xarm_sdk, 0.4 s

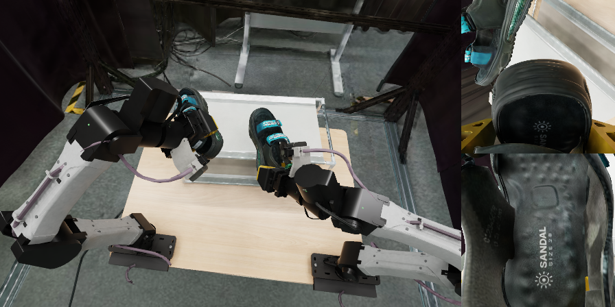R 175 -46 276, 69 57 -45, 44 -82 -36, 58. L 179 132 372, 46 -56 -69, -30 63 -72, 64. Camera -182 39 904, 52 4 -85, 11 -99 3
right.set_servo_cartesian([175.2, -46.0, 275.6, -141.4, -54.8, -4.7])
right.set_gripper_position(526)
left.set_servo_cartesian([178.9, 132.4, 371.8, -133.7, 6.8, -147.4])
left.set_gripper_position(576)

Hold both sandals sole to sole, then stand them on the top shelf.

right.set_servo_cartesian([225.1, -71.9, 277.5, -163.5, -50.2, 11.9])
right.set_gripper_position(162)
left.set_servo_cartesian([236.7, 130.2, 357.4, -148.3, 6.7, -143.9])
left.set_gripper_position(220)
